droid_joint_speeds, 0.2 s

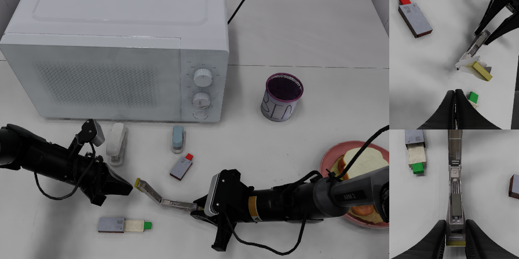R joints 29 113 -38 -61 -37 20, 261 -16 32, 18 74 -64, 97 -24 0, 18. L joints -2 113 -50 -64 59 102, 289 135 73, -5 -77 -64, -79 -36 49, 0. Camera 5 6 708, 56 -1 -83, 1 -100 2

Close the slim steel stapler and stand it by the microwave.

[-0.01, -0.01, 0.00, -0.02, 0.00, 0.02, 0.95, -0.01, 0.00, 0.00, -0.01, -0.01, 0.00, 1.00]
